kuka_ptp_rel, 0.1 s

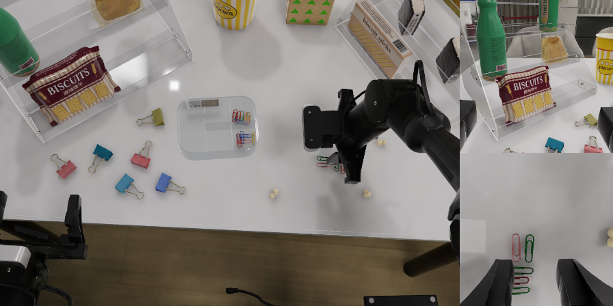R joints 13 105 -67 12 46 -82, 332 -169 49, 5 19 -98, 100 3 6, 29. L joints -3 3 0 -1 7 0, 180 289 178, 100 -1 -3, -1 -100 -6, 90. Camera 7 6 850, 36 1 -93, 4 -100 0

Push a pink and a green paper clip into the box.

R: PTP_REL {A1 0.01, A2 0.02, A3 -0.08, A4 -0.09, A5 0.04, A6 0.20}
R: GRIP(29.6)
